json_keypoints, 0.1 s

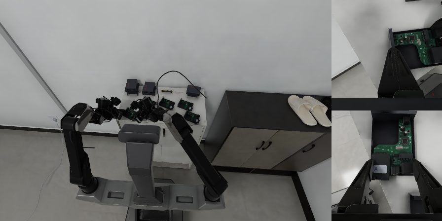R 411 140 24, 34 70 -64, 90 -43 1, 58. L 437 221 36, 67 -44 -59, -55 -83 0, 0. Camera -218 -93 934, 60 3 -80, 6 -100 0
{"right": {"points": [371.0, 56.4, 100.0, 376.1, 156.7, 23.5, 446.7, 123.0, 24.1]}, "left": {"points": [356.4, 273.7, 107.7, 431.5, 212.5, 36.2, 442.5, 229.1, 36.3]}}

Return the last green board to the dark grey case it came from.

{"right": {"points": [370.8, 56.5, 100.0, 381.0, 154.3, 23.5, 441.3, 125.6, 24.0]}, "left": {"points": [356.3, 273.7, 107.7, 431.5, 212.4, 36.3, 442.5, 229.1, 36.4]}}
